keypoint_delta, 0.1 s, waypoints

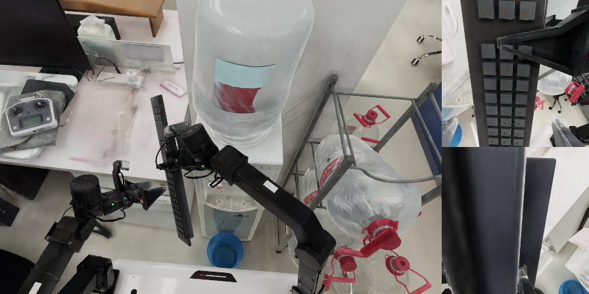R -134 670 400, -65 64 41, 74 40 54, 26. L -172 696 321, 81 31 50, 55 -68 -48, 87. Camera 932, 1 84 55, 100 -1 0

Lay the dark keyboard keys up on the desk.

R500498500517509512479488485 L499500500503496498498502503
